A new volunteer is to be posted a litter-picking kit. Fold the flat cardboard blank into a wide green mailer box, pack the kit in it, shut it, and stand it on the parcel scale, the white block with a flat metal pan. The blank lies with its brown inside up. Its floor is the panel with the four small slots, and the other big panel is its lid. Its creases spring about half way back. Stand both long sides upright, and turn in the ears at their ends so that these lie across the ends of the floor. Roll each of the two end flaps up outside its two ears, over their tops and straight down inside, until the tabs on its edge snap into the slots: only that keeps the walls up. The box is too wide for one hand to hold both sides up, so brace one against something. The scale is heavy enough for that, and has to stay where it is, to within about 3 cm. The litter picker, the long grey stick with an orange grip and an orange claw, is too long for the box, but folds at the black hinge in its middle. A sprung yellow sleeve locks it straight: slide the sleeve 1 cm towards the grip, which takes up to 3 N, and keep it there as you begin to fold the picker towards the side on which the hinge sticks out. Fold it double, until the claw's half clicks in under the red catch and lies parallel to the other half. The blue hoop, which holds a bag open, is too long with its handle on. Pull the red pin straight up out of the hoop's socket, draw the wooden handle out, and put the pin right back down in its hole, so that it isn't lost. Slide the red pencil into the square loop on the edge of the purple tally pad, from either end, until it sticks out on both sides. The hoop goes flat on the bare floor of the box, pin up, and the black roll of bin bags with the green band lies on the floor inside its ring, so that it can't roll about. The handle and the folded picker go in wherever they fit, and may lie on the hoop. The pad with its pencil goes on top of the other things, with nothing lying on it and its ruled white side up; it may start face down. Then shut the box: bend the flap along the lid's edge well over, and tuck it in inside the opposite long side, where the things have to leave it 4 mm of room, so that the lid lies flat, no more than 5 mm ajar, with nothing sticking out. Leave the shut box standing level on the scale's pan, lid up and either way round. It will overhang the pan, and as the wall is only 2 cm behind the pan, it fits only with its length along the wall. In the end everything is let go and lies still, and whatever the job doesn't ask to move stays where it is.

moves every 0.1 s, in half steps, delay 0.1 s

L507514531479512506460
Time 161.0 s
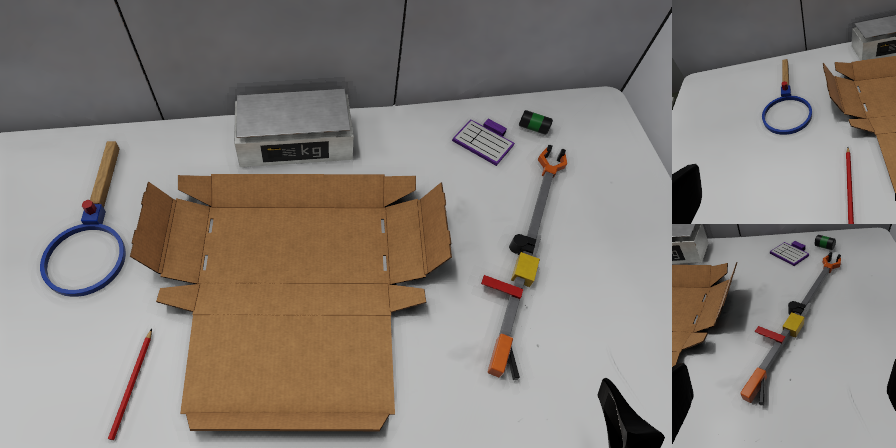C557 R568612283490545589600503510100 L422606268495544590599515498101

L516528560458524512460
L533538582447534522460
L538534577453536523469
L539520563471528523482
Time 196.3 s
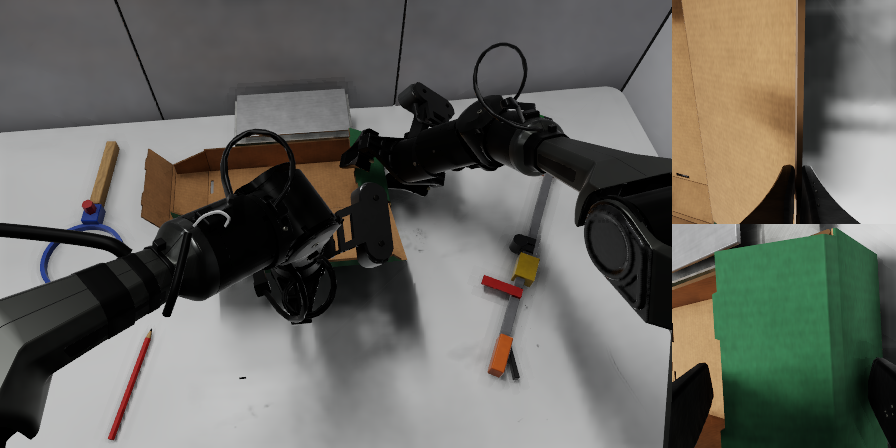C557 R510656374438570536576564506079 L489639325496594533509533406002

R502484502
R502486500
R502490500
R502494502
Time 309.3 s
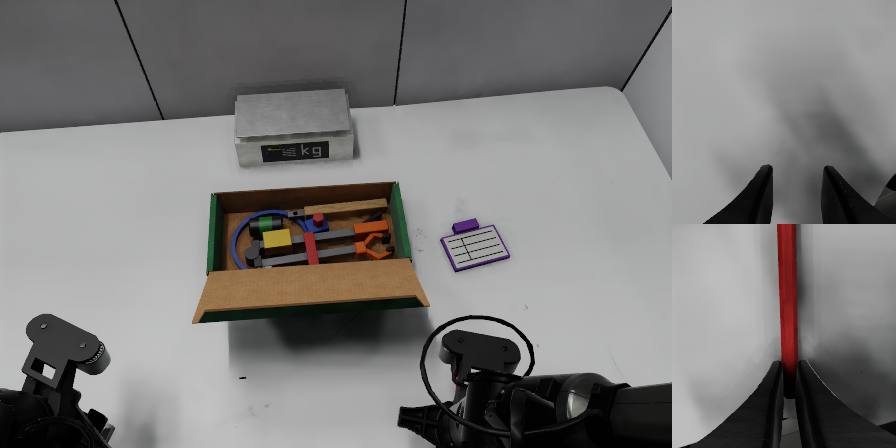C557 R535668285502599517598501480007 L436654282510598520590499457024

R513466509500494500494
R526434519500486500494
R562442539500466498494
R592466556500448498494
R611486567500434496494
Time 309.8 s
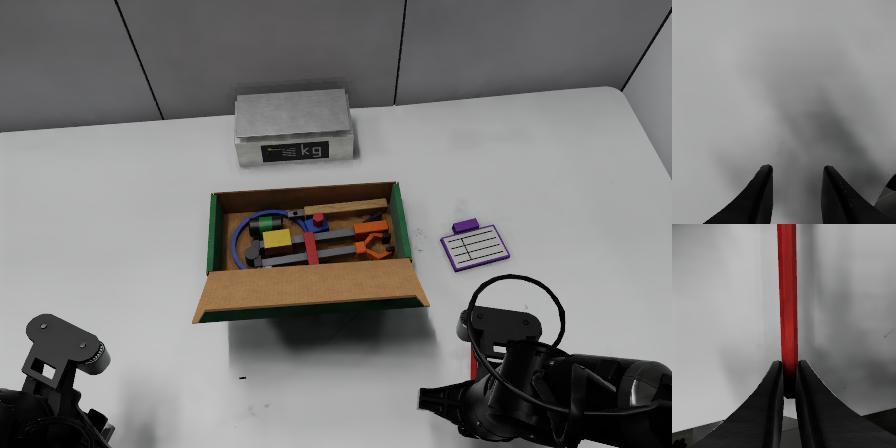C557 R542660290500598517599502489007 L436654282510598520590499457024

R610494562500432496494
R574498544502448498494
R560496555504446500494
R562492573504444500494
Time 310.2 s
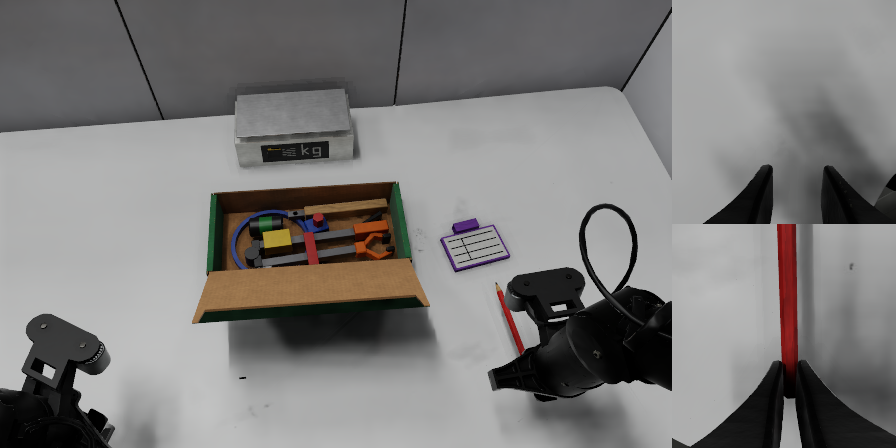C557 R558658298497599514599500517007 L436654282510598520590499457024

R549488604504422500494
R529490618504406500494
R506490627502398500494
R490492630500396498494
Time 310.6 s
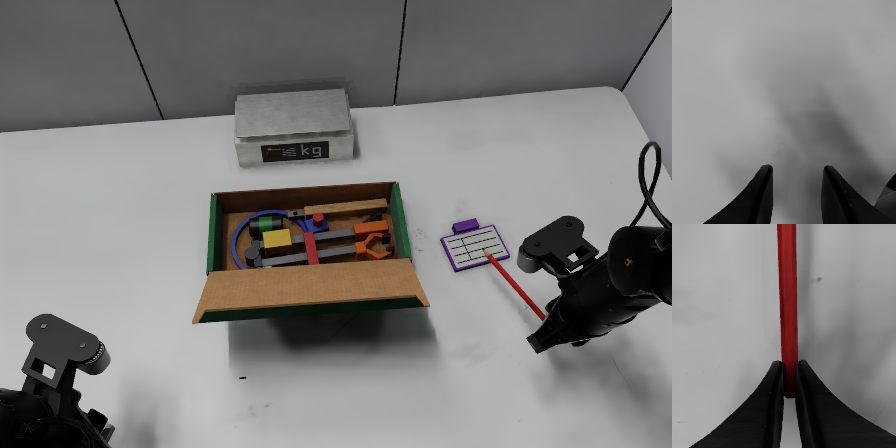C557 R566656316490598514581500559007 L436654282510598520590499457024

R481492633502398496494
R479492633504398496494
R478492630507398495494
R476492630511398495494
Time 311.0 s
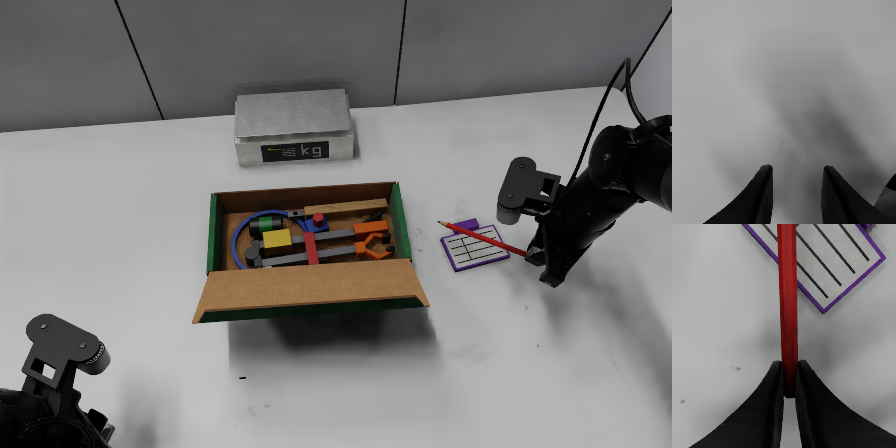C557 R564654336485598509542498591007 L436654282510598520590499457024

R474492630511398493494
R474492630513398493494
R479498582507430495494
R488504535502462498494
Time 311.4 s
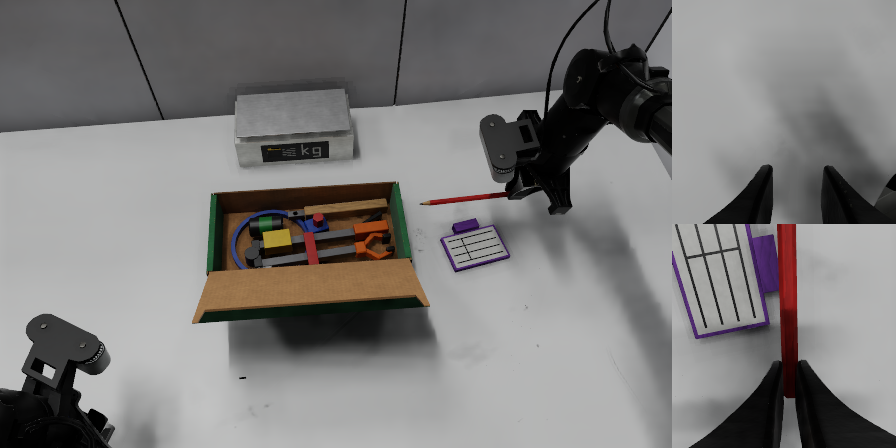C557 R561651362483598507482490598007 L436654282510598520590499457024

R493510505498488500494
R494510499
R494508501
R494508501
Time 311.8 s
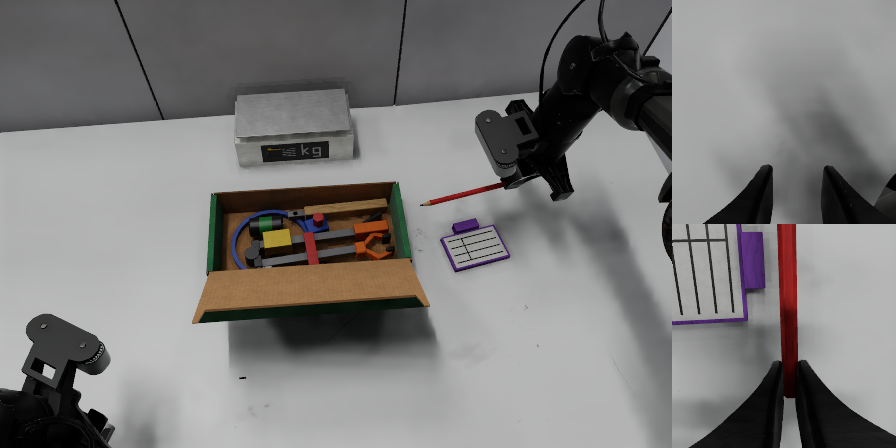C557 R560651365483598506472489595007 L436654282510598520590499457024

R496506502
R496504500
hold
hold
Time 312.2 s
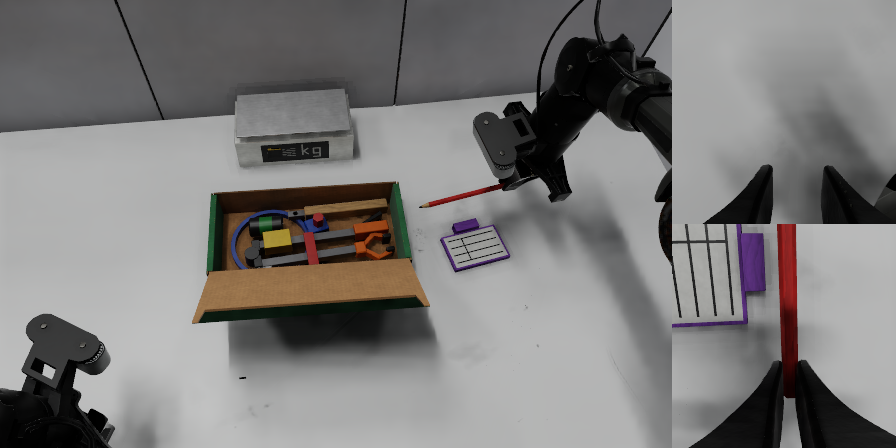C557 R560652365483598505472490595007 L436654282510598520590499457024

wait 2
R541510496494502499494
R581520493488506499494
R609534498488508499494
R622542505490510499494
R605548512494508499494
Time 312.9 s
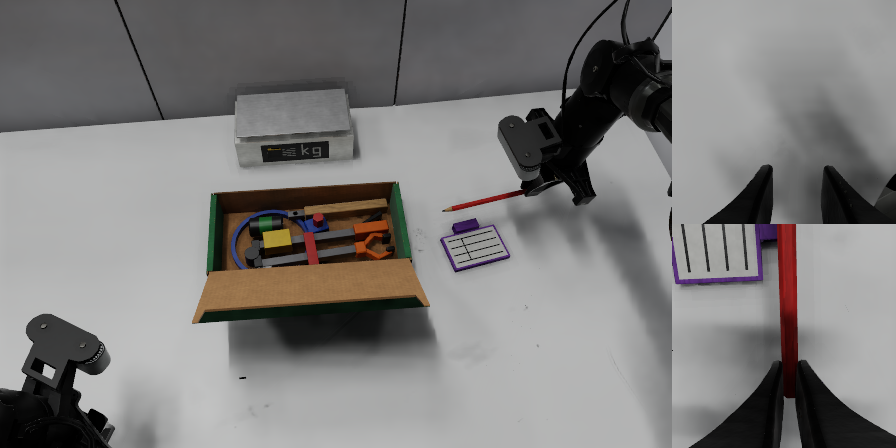C557 R571656364483599501474495596007 L436654282510598520590499457024

R589550512496506500494
R553550508496504500494
R528548505496502498494
R511530505
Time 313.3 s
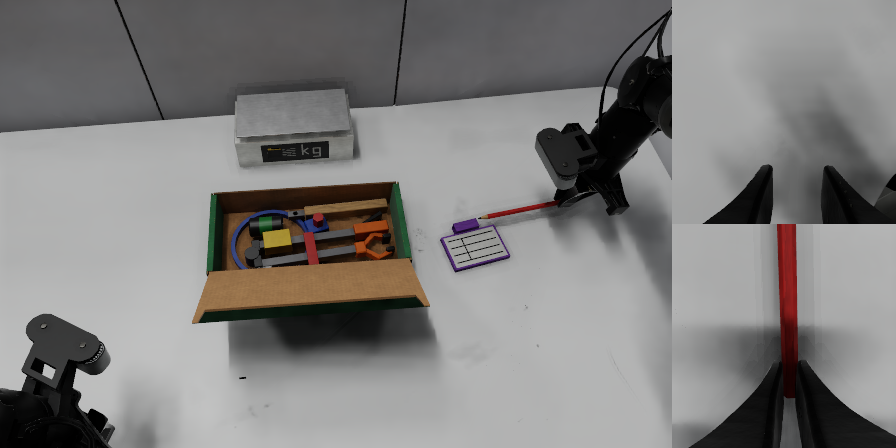C557 R583665365483598497477499597007 L436654282510598520590499457024

R507514507
R508508505
R506508503
R508508503
R508506503
R506506503
R506506503
R506506503
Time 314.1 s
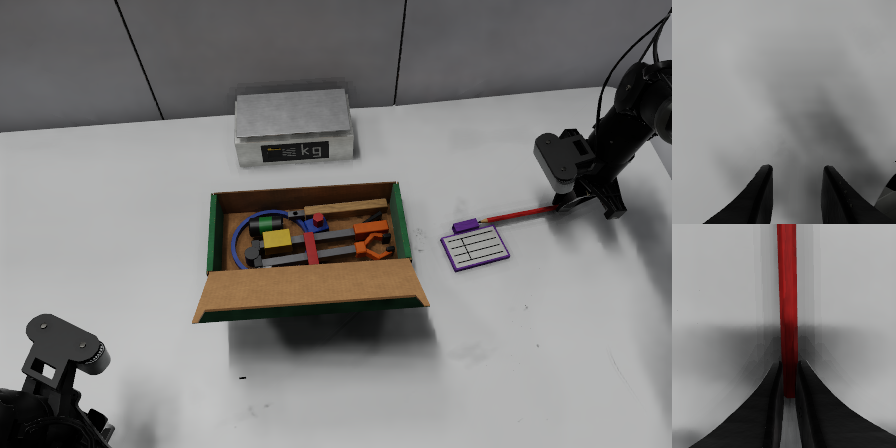C557 R584666365482598496477500597007 L436654282510598520590499457024

R504504500
R502496496
R501492494
R500494496
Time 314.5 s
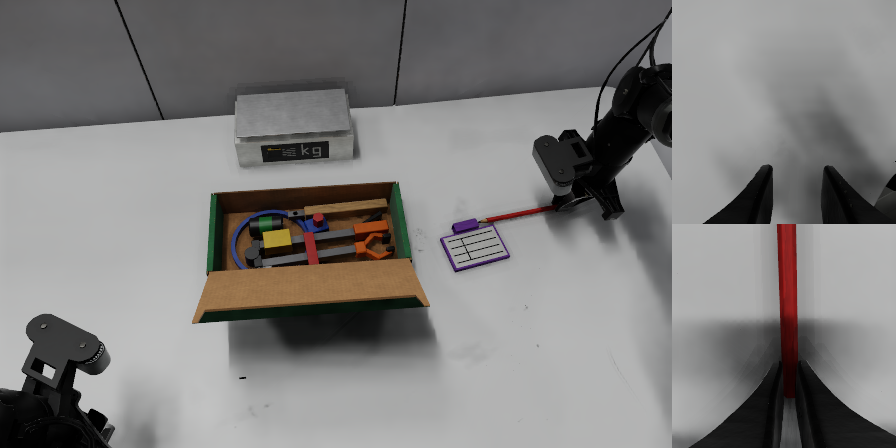C557 R584668367484599498477498597007 L436654282510598520590499457024

R500494496
R498494496
R500494496
R500494498
R500494500
hold
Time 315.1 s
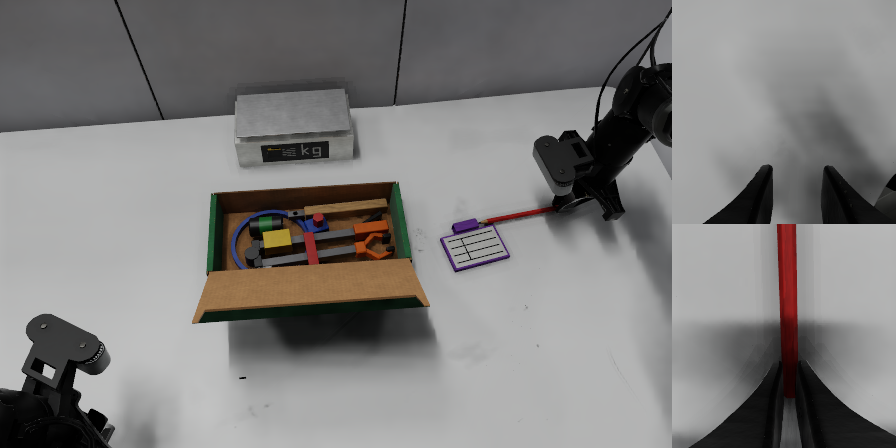C557 R584668366483599497477499597007 L436654282510598520590499457024

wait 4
R496500500
R492500499
R488500497
R486502496
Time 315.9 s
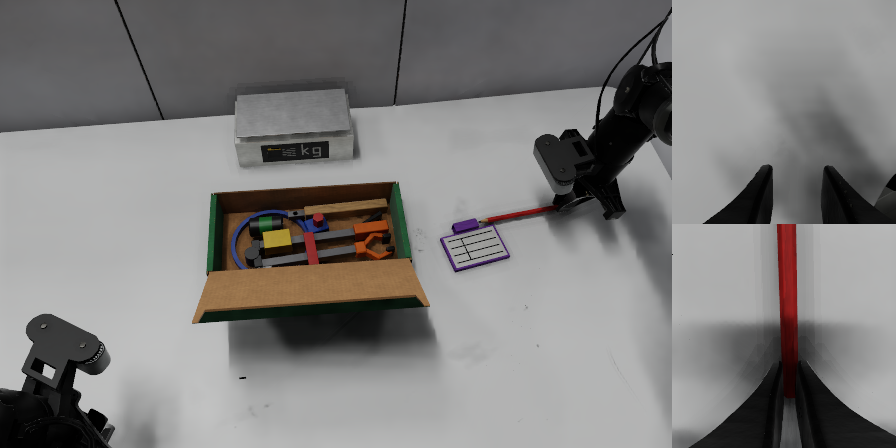C557 R584667366483599497478499598007 L436654282510598520590499457024

R478502498500498500494
R470502499502496500494
R464502500
R464504502502494500494
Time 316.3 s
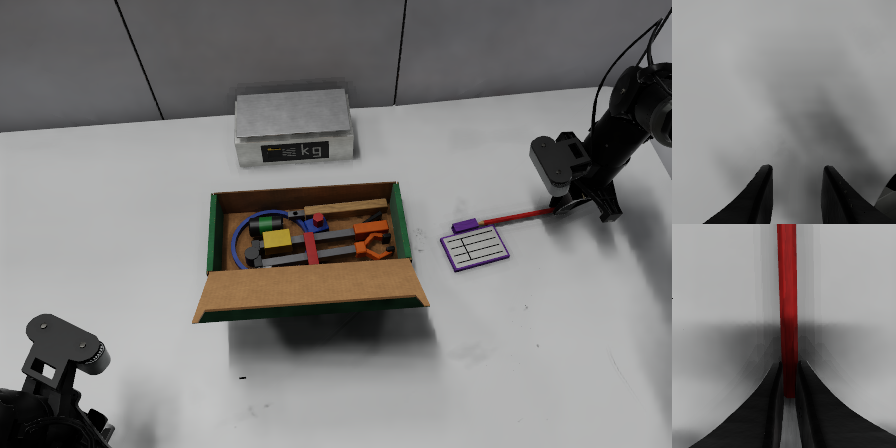C557 R583667365483599496478500598007 L436654282510598520590499457024

R458504501
R452502497
R448502494
R446502496504498500494
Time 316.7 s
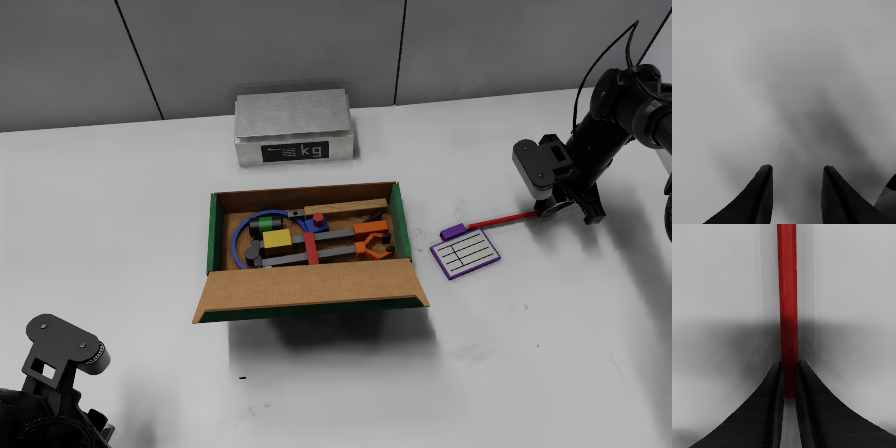C557 R576667363483598495475500597007 L436654282510598520590499457024

R446502496
R446502496504498500494
R463502492504504500494
R477504489504512502494
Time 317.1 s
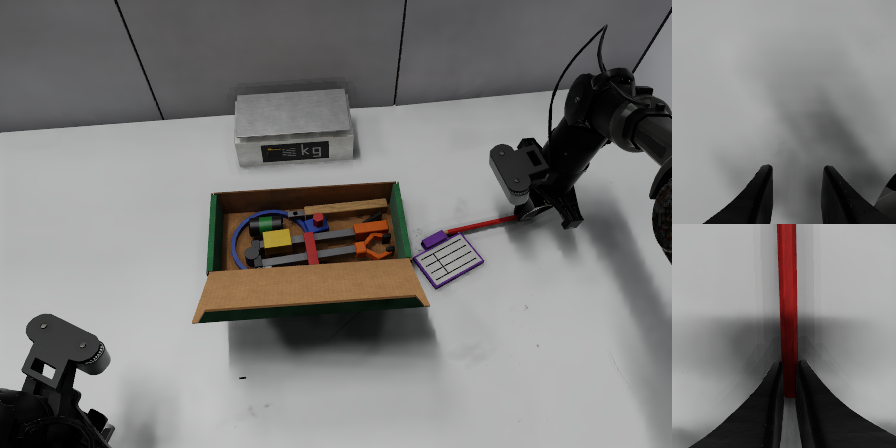C557 R568667361484599495474500597007 L436654282510598520590499457024

R487504487504518502494
R493504487504522500494
R493504487502524502494
R491504487502526502494
